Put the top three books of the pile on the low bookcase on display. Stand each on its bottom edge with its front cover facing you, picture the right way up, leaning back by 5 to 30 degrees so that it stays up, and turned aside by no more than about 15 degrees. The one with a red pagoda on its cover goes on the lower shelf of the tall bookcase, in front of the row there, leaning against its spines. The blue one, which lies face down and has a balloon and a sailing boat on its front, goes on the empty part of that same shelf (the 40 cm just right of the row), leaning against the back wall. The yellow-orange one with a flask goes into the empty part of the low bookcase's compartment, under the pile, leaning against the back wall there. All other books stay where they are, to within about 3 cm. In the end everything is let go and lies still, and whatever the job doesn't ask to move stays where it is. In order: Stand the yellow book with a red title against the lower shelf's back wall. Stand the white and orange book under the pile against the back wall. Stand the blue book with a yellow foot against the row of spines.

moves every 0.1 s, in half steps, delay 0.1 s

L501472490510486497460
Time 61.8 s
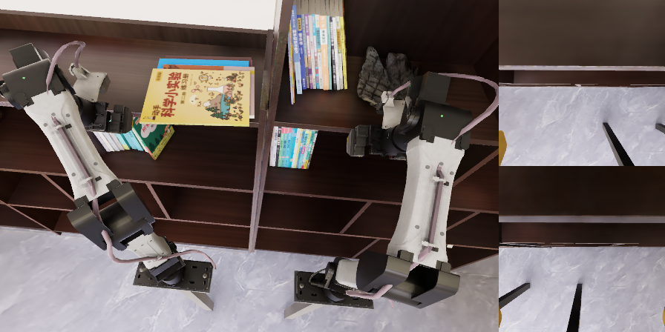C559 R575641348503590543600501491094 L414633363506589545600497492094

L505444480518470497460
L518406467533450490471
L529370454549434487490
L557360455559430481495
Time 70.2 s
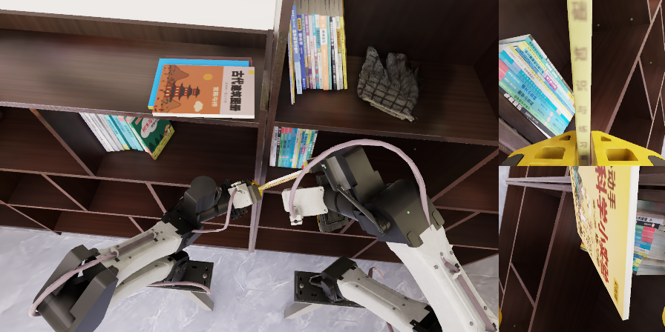C559 R537646320482583553480444580094 L509674337586527543531539413006

L528458492536522504496
L522452497526514496496
L520454499520510495496
L518454499516508493496
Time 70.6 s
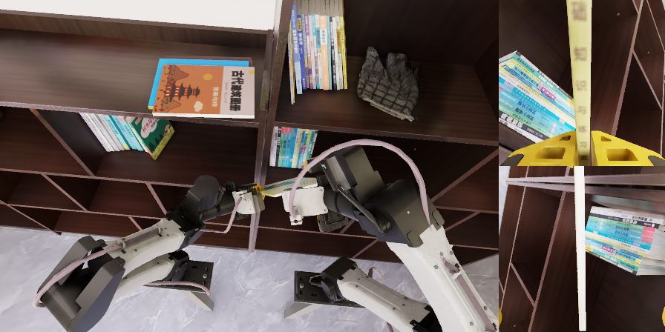C559 R537646320482583553480444580094 L511675336588528539521551417006

L518456501514506493496
L514462499512506493496
L508478498506504496496
L504490498
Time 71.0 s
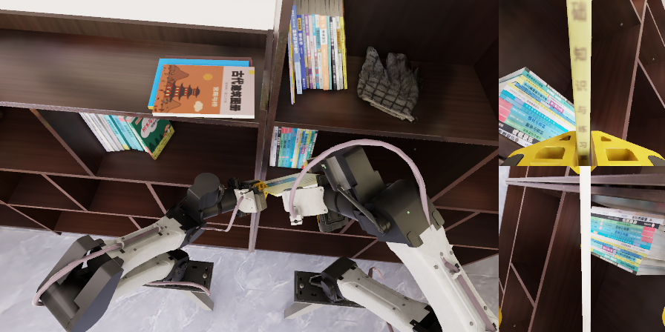C559 R537646320482583553480444580094 L513670336590524538520555419006

L502494498
L500494500
L500496500
hold
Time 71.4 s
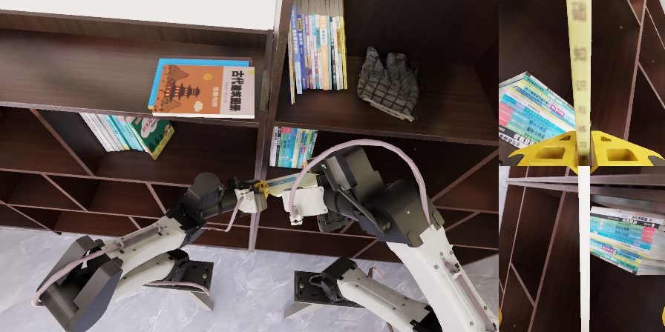C559 R537646320482583553480444580094 L513669336590523537519556419006

hold
hold
R491532525498500500460
R483566549498500500460
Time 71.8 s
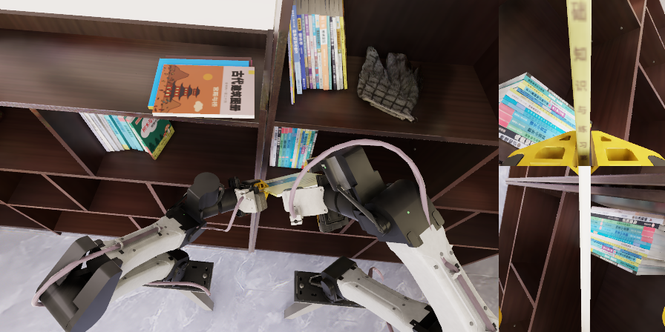C559 R536646321481582554480443580084 L513669336590523537519556419006

R485574545494498498463
R490564529492496498481
R493534514494496500491
R496514502
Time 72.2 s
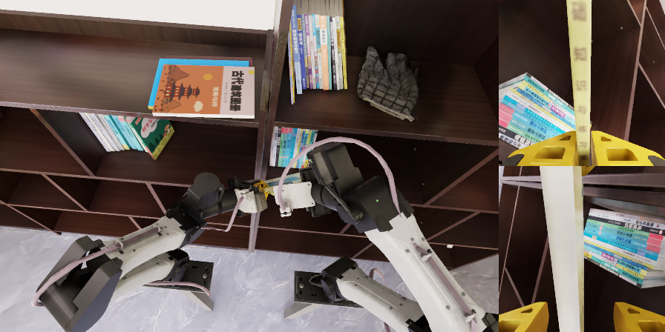C559 R534656329483583554480444580037 L513669335590523537519556419006

R498504500
R498504500
hold
hold
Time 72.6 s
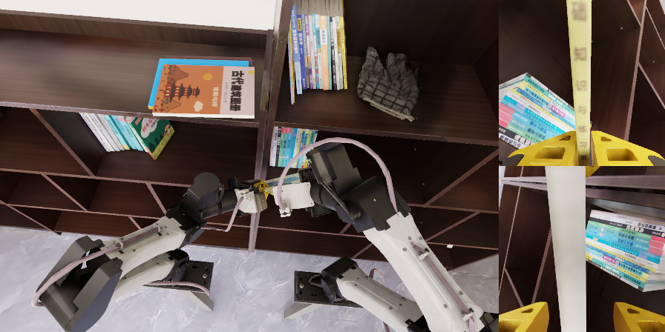C559 R534657329482583553479444580037 L513669335590523537519556419006

hold
hold
R498502500498500500463
R500500500500500500463
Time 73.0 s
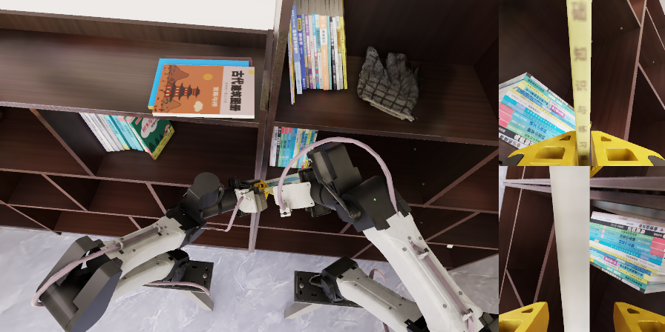C559 R534658329481583553479444581025 L513669335590523537519556419006

R500500500500500500487
hold
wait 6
L500500502502500500540
L500500502502500500540
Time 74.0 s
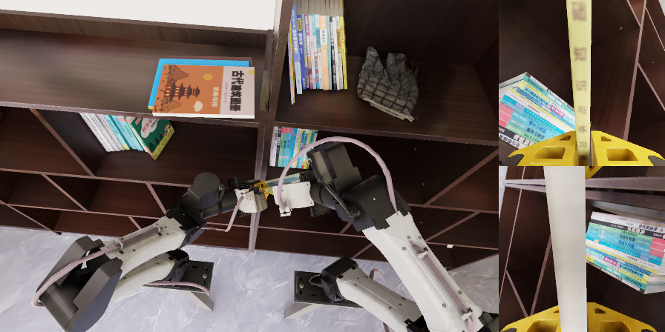C559 R534658329481583552480445581005 L513669335590522537519556419013

L498504500500500502525
R500494504 L498514498
R500494502 L498514498
R500494502 L498516498
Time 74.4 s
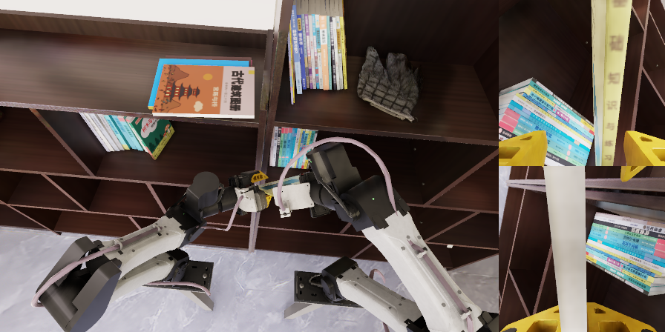C559 R534658328482584551479446581005 L514667336590520537520557420044

R500494502 L482512493
R500494502 L467508486
R500494502 L449494477
R500494502 L438492472
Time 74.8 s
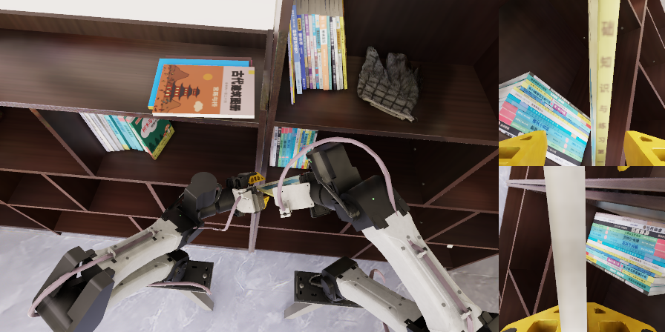C559 R534658328482584551479446581005 L510667335590523538520556419044

R500494502 L431482478504494492500
R500494502 L429468488507488484500
R500494502 L430448508509478477500
R500494502 L433436524504472474500
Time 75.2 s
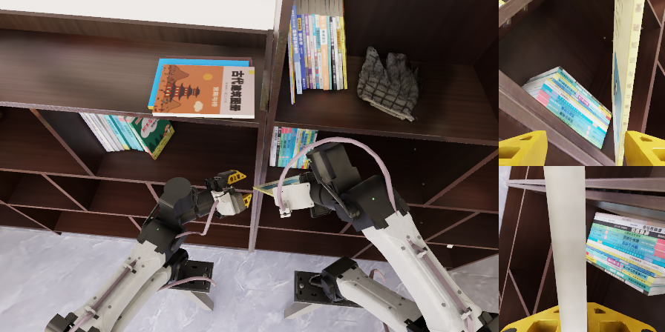C559 R534658328482584551479446581005 L498659333587514548531560426044

R500494502 L434432532498466472500
R500494502 L432416536500464468500
R500496502 L428400536504462466500
R500494502 L424396536506460464500
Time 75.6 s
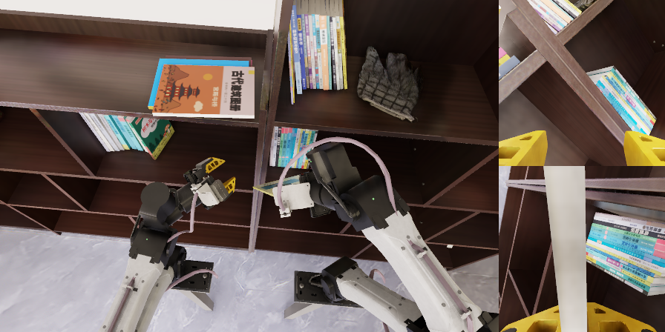C559 R534658328481584551479445581005 L486647338577499564552559438044

R500496500 L420396533506458464500
R500496500 L414396533506456462500
R470500500496502504496 L408398531506454460500
R440506501490504509496 L404402530506454458500
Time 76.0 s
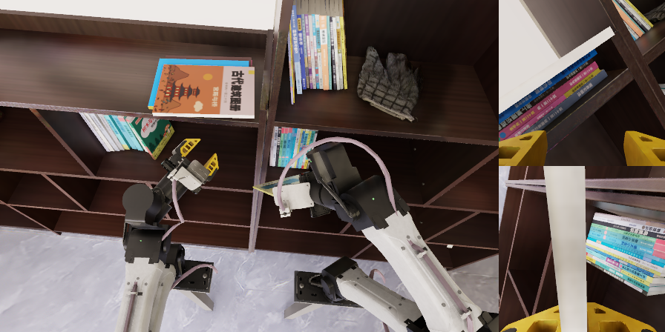C559 R533658328481583552479445581005 L474630343559482579573552456044

R400514500485510513496 L398412530503454456500
R380524499479518515496 L393416528503454454500
R366528496479526515496 L389418520503456452500
R364530498483534515496 L387420515505456452500
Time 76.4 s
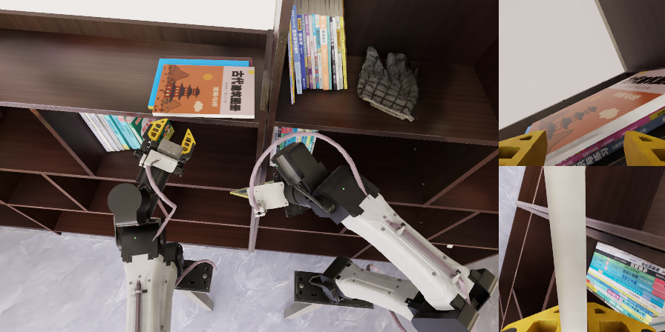C559 R515660327476586545478450584005 L459615346534469589590538478044

R362534506491538511496 L386420505507456450500
R365538514496542506496 L388422499509458449500
R374544541508544500496 L387424489513456449500
R386548565520544493496 L385432483513456449500
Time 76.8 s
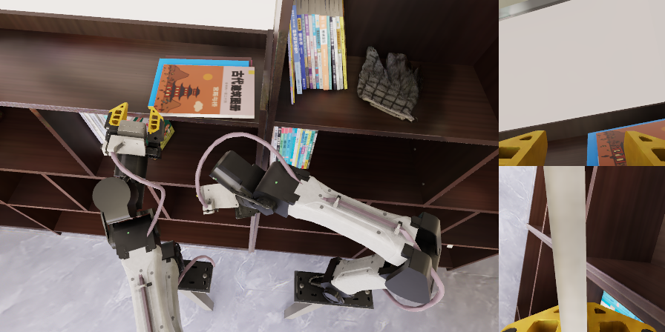C559 R490665328476587543489454588005 L443602346506460592598518501044

R412550599531542484496 L384438477515456449500
R431550620537538478496 L384438469517458451500
R452550637537534476496 L392442462519460451500
R462552642535530476496 L397444456519460453500
